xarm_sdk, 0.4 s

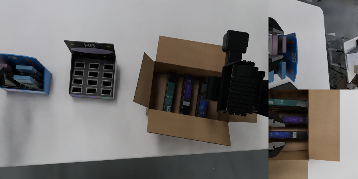R 483 -180 125, 19 -3 -98, -17 -99 0, 35. L 528 387 161, 72 -6 -70, -10 -100 -1, 45. Camera 326 28 803, 24 -1 -97, 0 -100 0
right.set_servo_cartesian([482.5, -179.6, 124.9, -179.8, -10.9, -9.7])
right.set_gripper_position(275)
left.set_servo_cartesian([527.9, 386.9, 161.0, -179.1, -46.0, -6.1])
left.set_gripper_position(357)

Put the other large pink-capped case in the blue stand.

right.set_gripper_position(268)
left.set_servo_cartesian([527.8, 388.3, 147.8, -179.0, -45.9, -6.0])
left.set_gripper_position(251)
